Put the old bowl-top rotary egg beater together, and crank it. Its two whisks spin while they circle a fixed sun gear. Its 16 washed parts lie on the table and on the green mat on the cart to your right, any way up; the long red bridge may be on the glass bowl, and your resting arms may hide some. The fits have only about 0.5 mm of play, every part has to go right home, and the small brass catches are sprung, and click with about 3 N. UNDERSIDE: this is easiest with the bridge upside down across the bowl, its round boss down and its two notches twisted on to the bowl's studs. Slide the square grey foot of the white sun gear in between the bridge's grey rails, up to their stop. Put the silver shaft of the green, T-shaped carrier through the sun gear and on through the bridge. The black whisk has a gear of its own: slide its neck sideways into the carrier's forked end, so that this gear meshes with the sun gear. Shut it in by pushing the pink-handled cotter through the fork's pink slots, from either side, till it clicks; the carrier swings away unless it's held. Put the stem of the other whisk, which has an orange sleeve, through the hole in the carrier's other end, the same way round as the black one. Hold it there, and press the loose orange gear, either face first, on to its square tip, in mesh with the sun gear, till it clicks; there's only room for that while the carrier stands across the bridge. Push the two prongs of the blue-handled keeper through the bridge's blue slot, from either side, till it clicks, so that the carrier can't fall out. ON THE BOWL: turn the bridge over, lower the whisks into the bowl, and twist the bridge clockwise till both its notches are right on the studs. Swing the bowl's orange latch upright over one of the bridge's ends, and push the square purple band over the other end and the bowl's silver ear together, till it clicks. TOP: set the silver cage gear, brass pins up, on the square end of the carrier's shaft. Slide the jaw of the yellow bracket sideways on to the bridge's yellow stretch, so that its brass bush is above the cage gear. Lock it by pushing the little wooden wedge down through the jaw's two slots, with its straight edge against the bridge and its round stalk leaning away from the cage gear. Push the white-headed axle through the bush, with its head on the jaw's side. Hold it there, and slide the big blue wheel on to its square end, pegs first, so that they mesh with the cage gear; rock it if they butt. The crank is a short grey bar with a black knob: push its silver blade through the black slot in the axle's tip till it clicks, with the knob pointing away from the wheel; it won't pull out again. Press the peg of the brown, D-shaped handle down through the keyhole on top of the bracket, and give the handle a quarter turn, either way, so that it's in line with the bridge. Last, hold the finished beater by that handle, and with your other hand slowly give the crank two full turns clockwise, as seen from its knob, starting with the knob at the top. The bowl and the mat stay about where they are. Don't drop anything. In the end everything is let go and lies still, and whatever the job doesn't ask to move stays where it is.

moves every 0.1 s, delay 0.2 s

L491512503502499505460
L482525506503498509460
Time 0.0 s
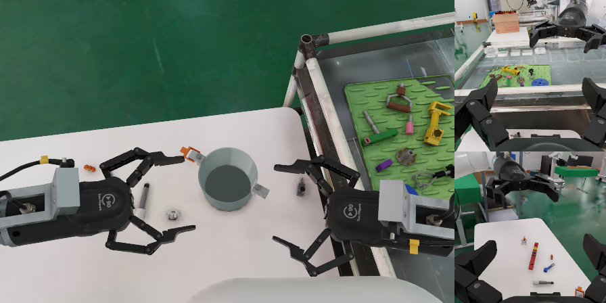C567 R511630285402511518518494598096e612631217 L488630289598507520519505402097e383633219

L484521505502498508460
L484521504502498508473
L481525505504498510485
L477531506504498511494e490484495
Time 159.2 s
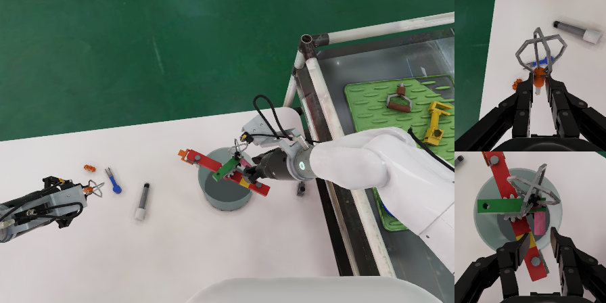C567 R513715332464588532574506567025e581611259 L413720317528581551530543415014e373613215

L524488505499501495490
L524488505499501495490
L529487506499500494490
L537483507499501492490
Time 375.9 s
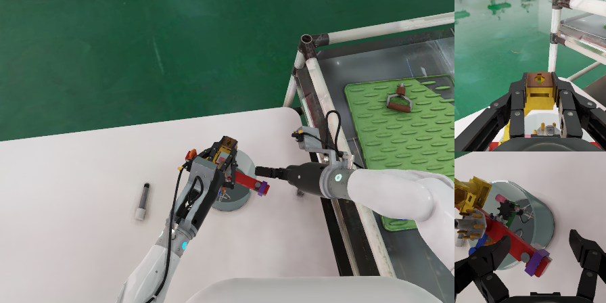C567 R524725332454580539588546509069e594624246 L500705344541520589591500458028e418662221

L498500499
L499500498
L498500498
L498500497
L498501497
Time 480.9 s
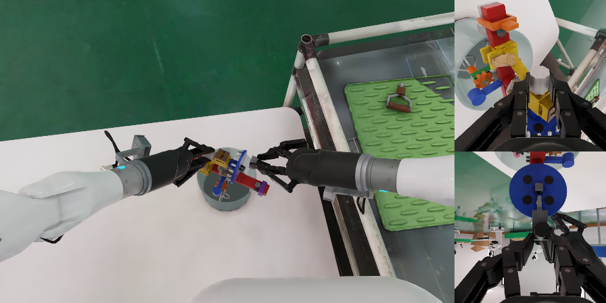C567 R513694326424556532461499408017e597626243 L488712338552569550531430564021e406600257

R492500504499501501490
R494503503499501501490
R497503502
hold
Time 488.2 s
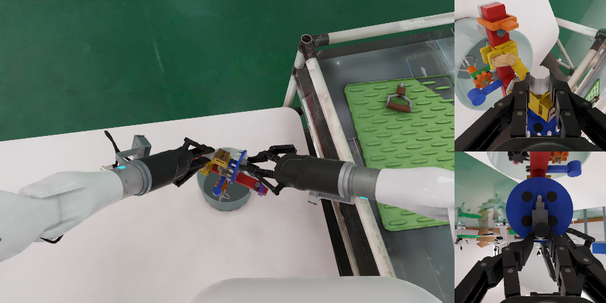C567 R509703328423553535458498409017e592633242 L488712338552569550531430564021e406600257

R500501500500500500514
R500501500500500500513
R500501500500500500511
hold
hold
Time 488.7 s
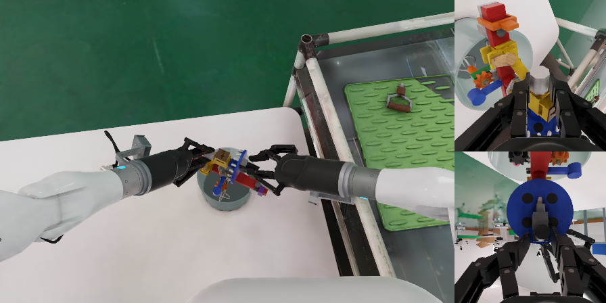C567 R509704328423554535458499409027e592633242 L488712338552569550531430564021e406600257

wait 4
R505495498 L500500500499500500514
R511492495 L500500500499500500512
R511494497 L500500500500500500510e499501499
R512495497 L491497500e491499495
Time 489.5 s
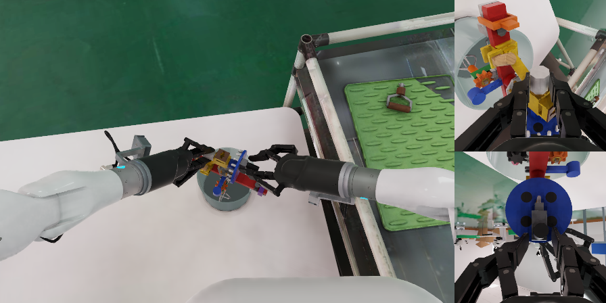C567 R510702327423553534459499409028e593633242 L489711337553569549531430565030e406600257

R511492494 L488494496
R510493497 L488493496
R506497499 L487493502
L487496502
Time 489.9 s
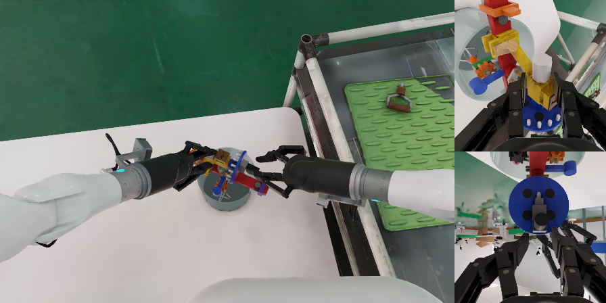C567 R513700326423553535458499409028e596631240 L489709334554569549531430565032e404599256

L487496502
L488497503
L489500504
L490502505
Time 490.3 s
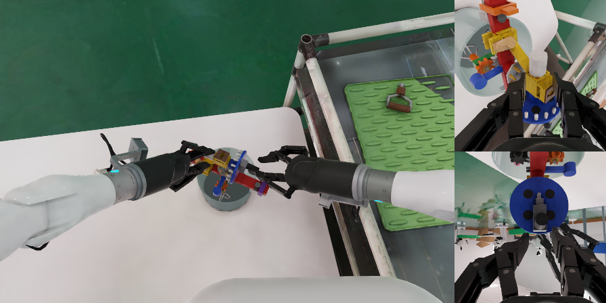C567 R514700325423554535458499409028e597631240 L487707333554568549530430565032e402597255

L491502505
L492501505
L492501505
L493501504
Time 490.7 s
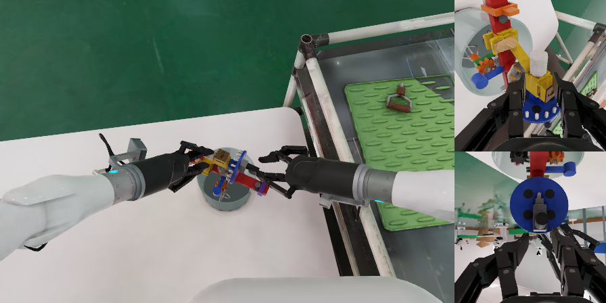C567 R514700325423554535458498409028e597631240 L487707333554568549530430565032e402596255

L496501502
L497501501
hold
hold
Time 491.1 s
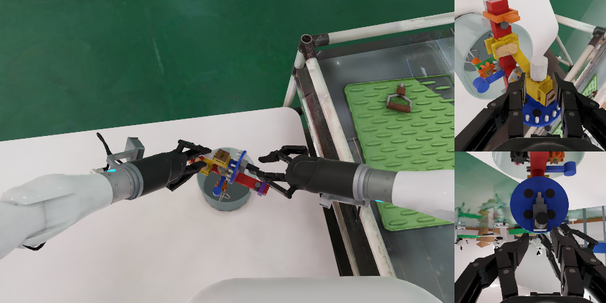C567 R514700325423553535458499409028e597631240 L485707334553569550531430565032e402596255

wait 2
R500484500
R500468500501500500500
R504464503509498494540
R508472503515498489540
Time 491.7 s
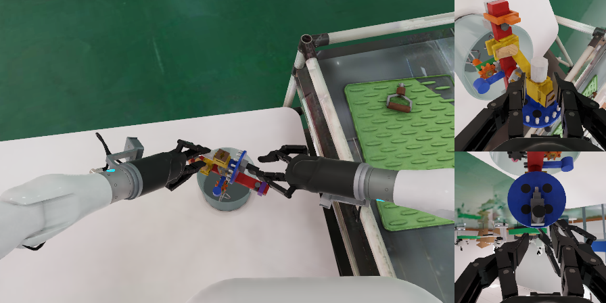C567 R513695325422553534458498409028e599630239 L485707334553569550530430565032e401596255

R512476503517498487536
R516479504516498487517
R520481505515495487507
R521479507515493487500
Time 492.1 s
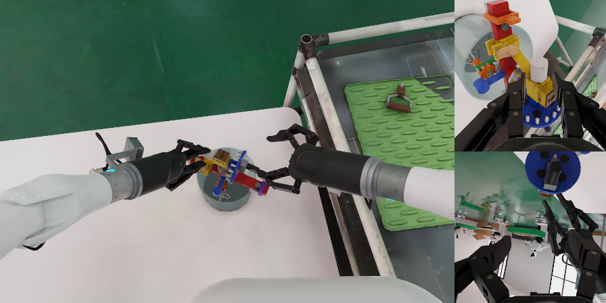C567 R515683326428555542462520410071e607623233 L485707334553569550530430565032e401596255

R525483508513493487500
R526484509513493487500
R530488511513494487500
R532490511513494486500
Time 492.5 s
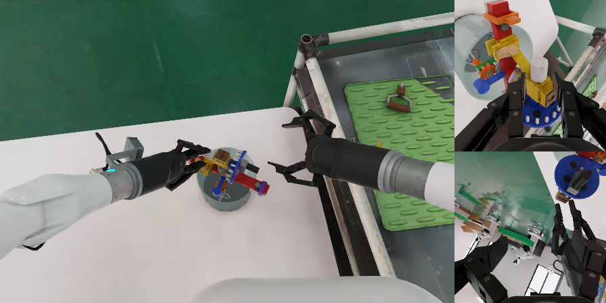C567 R524675329434558548477545413075e611618231 L485707334553569550530430565032e401596255

R534493511512494486500
R535494512513495486500
R536498513512496486500
R537499513512496486500
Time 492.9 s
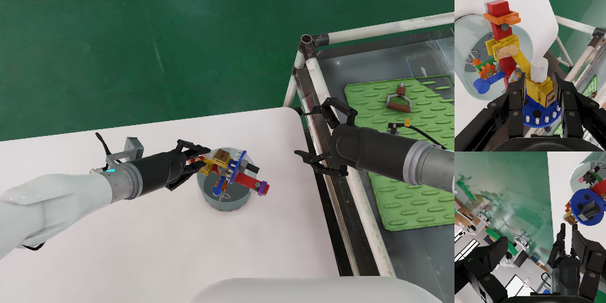C567 R536671333441561553496563423075e614614229 L485707334553569550530430565032e401596255

R523500509507498491500
R524501509506499491500
R529504511509497488500
R524503509507498491500
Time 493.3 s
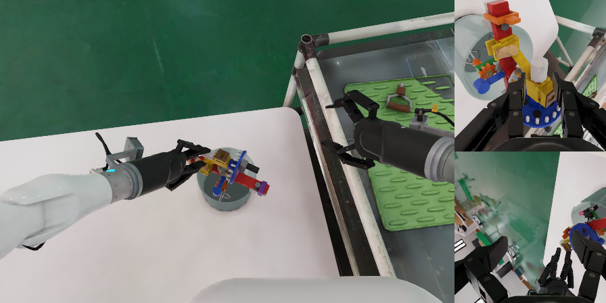C567 R548671338448562559511573433075e615613226 L485707334553569550530430565032e401596255

R526506508506499491500
R530506511509497487500
R525506509506499490500
R524507508506499490500
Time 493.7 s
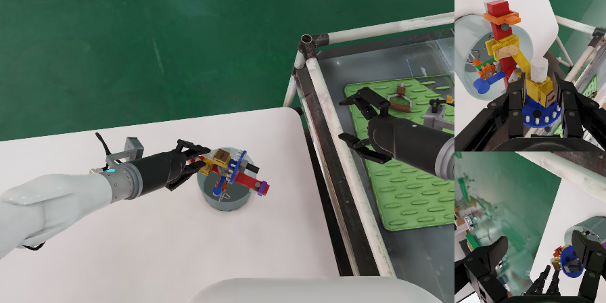C567 R558672342455562564525578442075e616612225 L485707334553569550530430565032e401596255

R528509511508497487500
R525510508505499490500
R525510508505499490500
R528512510507498486500
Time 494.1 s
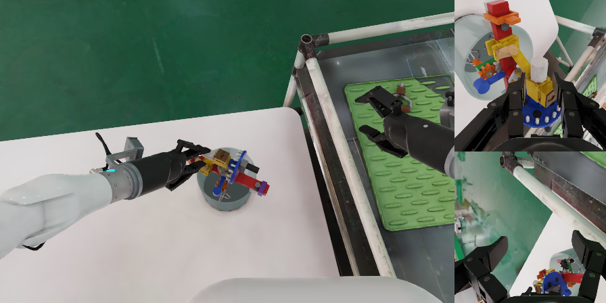C567 R568674346463562570539578452075e617613222 L485707334553569550530430565032e401596255

R523512507505499490500
R522513507505498489500e499509496
R527515511507498486500
R520512508505499489500
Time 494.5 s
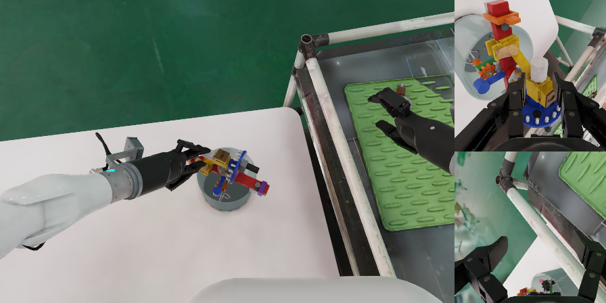C567 R578677350471560574552575460075e618615221 L485707334553569550530430565032e401596255

R518513507504499489500
R523516511506499485500
R527523511506499481500
R524524510506499481500
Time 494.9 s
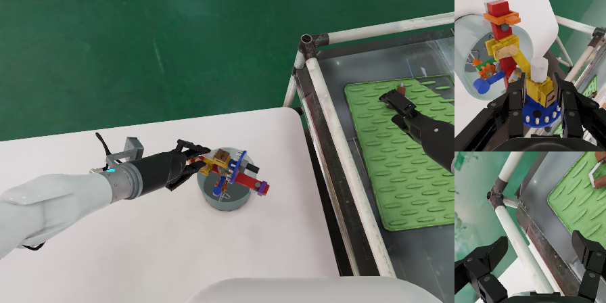C567 R588681355480558579566568467075e617618220 L485707334553569550530430565032e401596255

R520522511505499481500
R518524510504499480500
R515522510504501480500
R513523509503503481500
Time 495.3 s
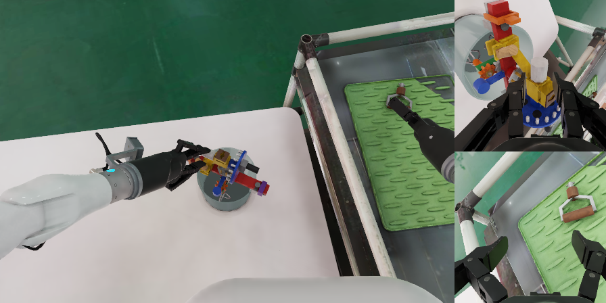C567 R601690360498554584583547472075e613626220 L485707334553569550530430565032e401596255

R509527508501501481500
R507529509500499481500
R504521504499499488500
R499519504499499491500
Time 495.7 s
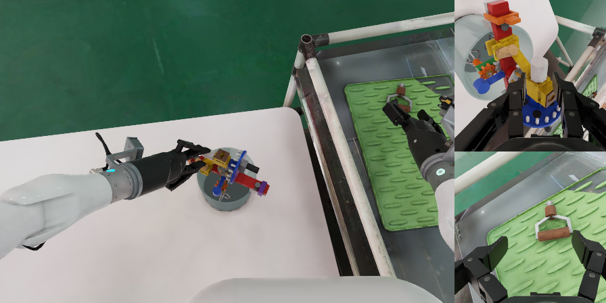C567 R607697364513549586592527471075e606637222 L485707334553569550530430565032e401596255

R503517505500499489500
R501521504499499488500
R496515503499499493500
R495511504500499496500
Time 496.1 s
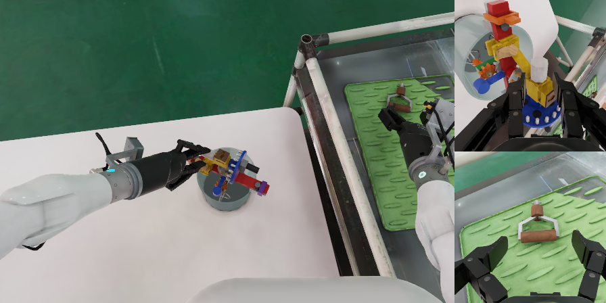C567 R610704366522546586595509471075e598644224 L485707334553569550530430565032e401596255

R498510504500499497500
R498512503499500498500
R498509504499500498500
R497507505500499498500
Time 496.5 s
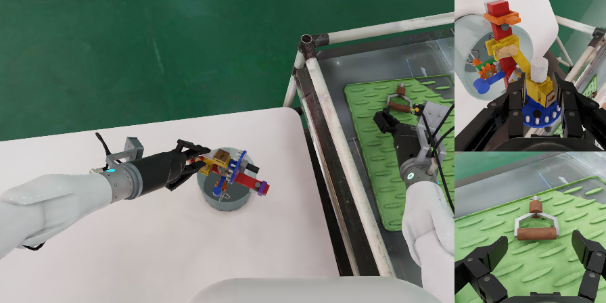C567 R610707367523545586596504472075e594648226 L485707334553569550530430565032e401596255

R498507505500499498500
R498508504500499498500
R497504503
R496502501
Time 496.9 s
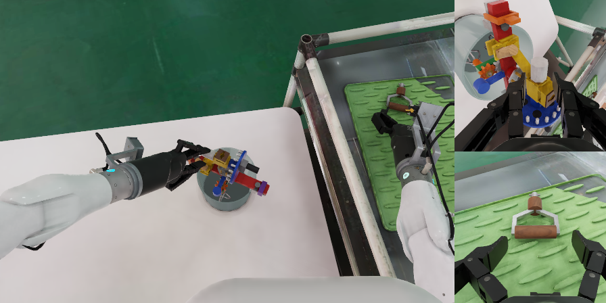C567 R611710369525545586596501472075e591649227 L485707334553569550530430565032e401596255

R497501500
R497501500
R497502500
R497502500
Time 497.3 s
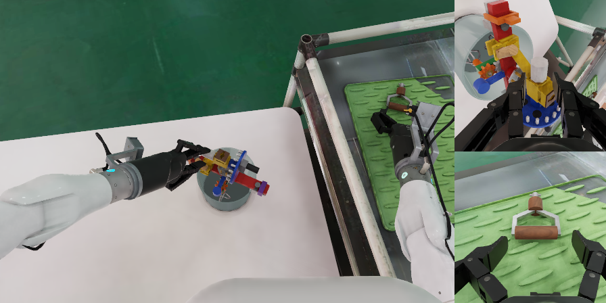C567 R611710369525544586596501472075e590649228 L485707334553569550530430565032e401596255

R498502500
hold
hold
hold
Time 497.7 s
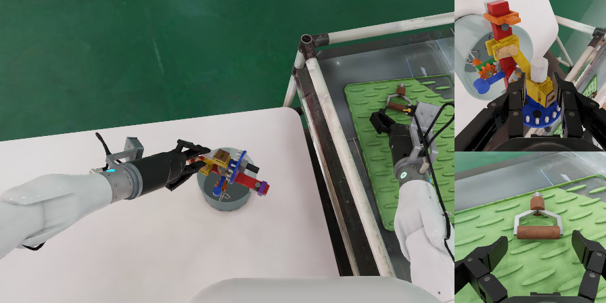C567 R610711369524544586596501472075e589649228 L485707334553569550530430565032e401596255

hold
R499502502
R499503504500500499500
R500503509
R501501511
R502501510
R501499507
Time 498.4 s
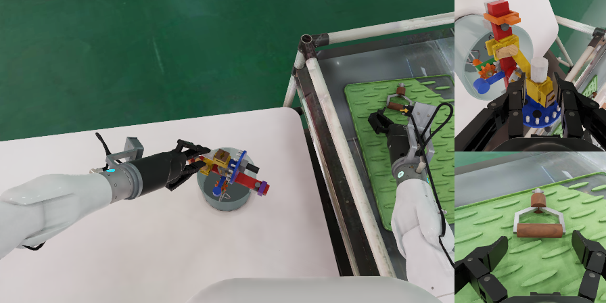C567 R610713371525545586596499473075e588650230 L485707334553569550530430565032e401596255

R500499506
R501499507
R502501508
R502500509
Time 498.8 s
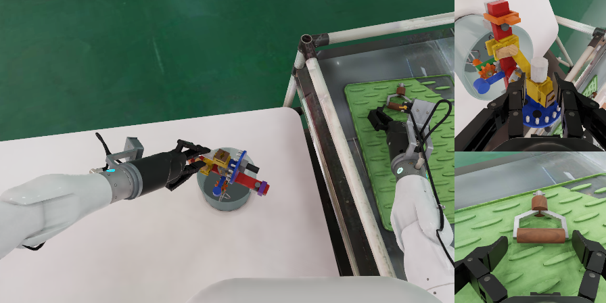C567 R611714373525544586596500473075e585649232 L485707334553569550530430565032e401596255

R500499506
R499499502
R500499501500501500460
R500499501500501500460
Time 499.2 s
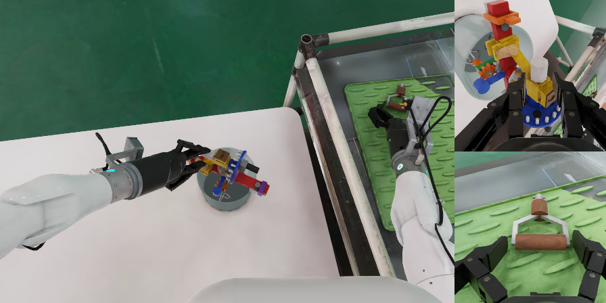C567 R612714375525544586596500473075e583649235 L485707334553569550530430565032e401596255

R501500500500500500460
R501500500500500500460
R501500500500500500460
R501500500500500500460
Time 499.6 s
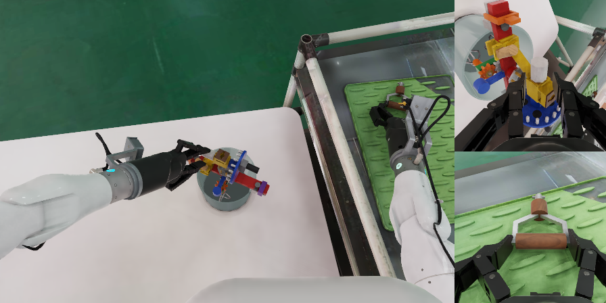C567 R611714376525544586596500473063e583649235 L485707334553569550530430565032e401596255

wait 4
R500486500499501503490 L493490492499502499500
R498472500499501505490 L485480484498504498500
R497461500499502511490 L487481489503508502537
R497461497498504516490 L495490495508512506537
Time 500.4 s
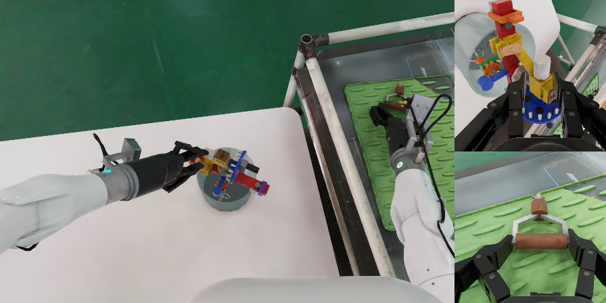C567 R609710375523546586596504472063e588645235 L482704331555569547531431565032e400593254

R492462495498505518490 L500497495510514507527
R487464495497504517490 L498498496510514506508
R489477496498502511490 L498498498506509503500
R487477496498503510490 L499501495505509503500
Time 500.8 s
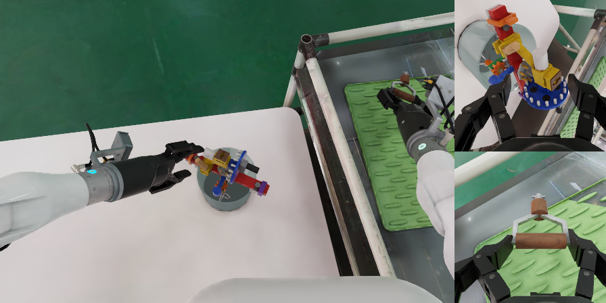C567 R605697373516555582591525466063e598634236 L479701329557568546548427549069e398589252

R481478492497504513490 L498502494506512504500
R481475497499503512490 L498503495505510504500
R481477496498504511490 L498503495505509504500
R477479492496505512490 L500503492506511503500
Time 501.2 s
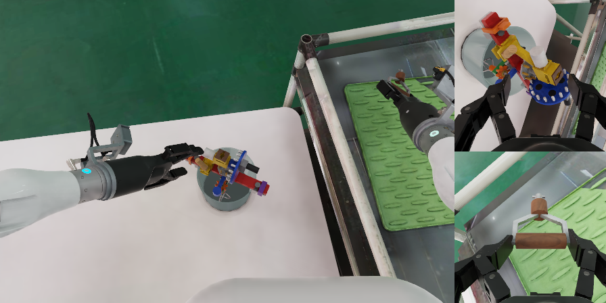C567 R598688372510559580584538462063e601627238 L478701329559568544558427536069e397589251

R474476495498503511490 L498503494506510503500
R472478495498503511490 L498502495506510503500
R471481491496504512490 L500500495506511503500
R469478493497504512490 L499502495506510503500
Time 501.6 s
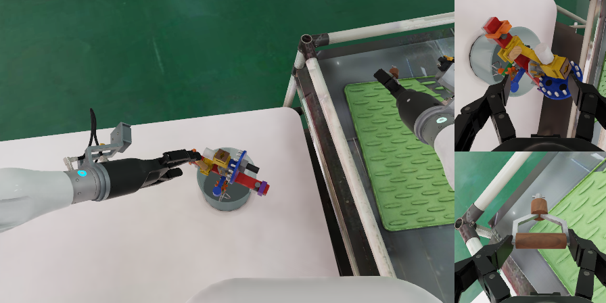C567 R591682368506564576576547455063e601623240 L477702327561567542565427523069e397591251

R467480493497503511490 L499503494506510503500
R466483491495503511490 L499503494506511503500
R466482492495504511490 L498501495506511502500
R465482493496504511490 L499501494506510502500
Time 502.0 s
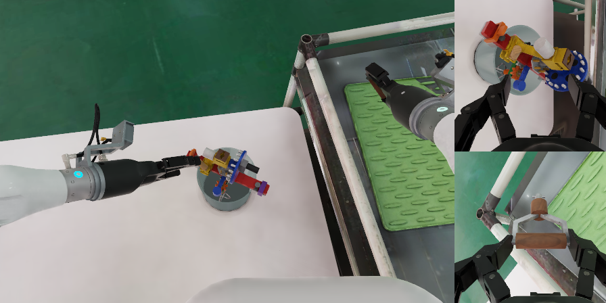C567 R578675363499571571563556446063e599618245 L476703326564567538571430504069e396593251

R464485491496504510490 L499502493506510502500
R463485490495504510490 L499502494507510502500e504503503
R476489495498502506490 L500502497504506501500e506499504
R476489495498502506490 L501501496503506501500
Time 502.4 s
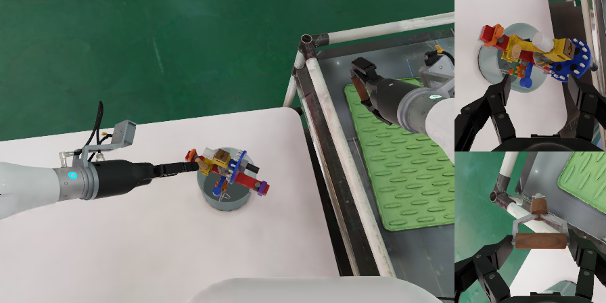C567 R567671359494574566551560438063e595614250 L475703324566566536573433488069e396595251

R472491491496505508490e494485508 L501498497506509502500
R462487491496505510490e492481510 L499501495506510502500
R475490495498502506490 L501501495504507501500
R477493493497502506490 L502501497
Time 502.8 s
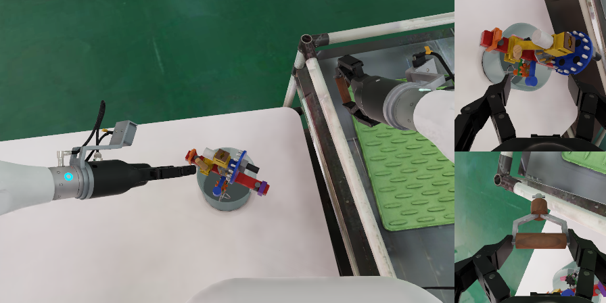C567 R556667356489577563539562432063e592610253 L474703324568565534573436476069e397596251

R471494490495505508490 L504500497
R461490490495505510490e489482509 L503501497
R473492495497502506490e497482504 L503500497e504497503
R477494495497502505490 L503500497e505497503
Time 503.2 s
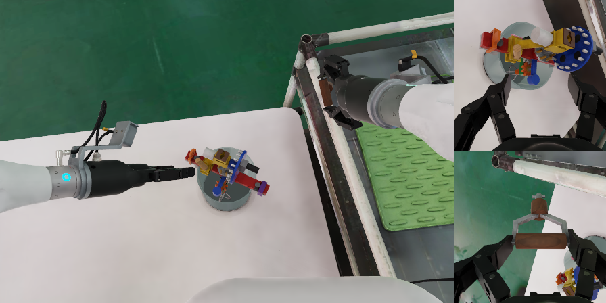C567 R545665352484579559527561425063e588606256 L473703323568565533573438471069e397597252

R472495492495505508490 L502499499
R463495489494505509490 L501498502
R463495489494506509490e488482507 L500499502
R463496489493506509490e489480506
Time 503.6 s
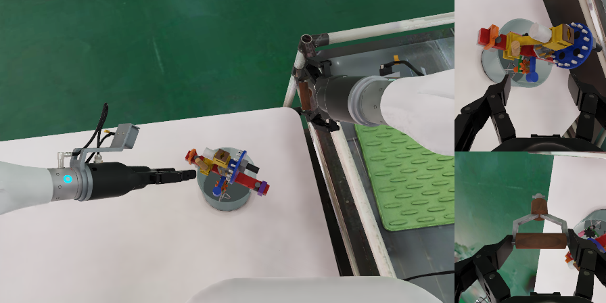C567 R535663349480581555516558420063e585600258 L474704322569565532573437471069e398597252

R468496491494504508490
R468499492493505509490
R465503490492507510490
R470501491493505508490e490487504
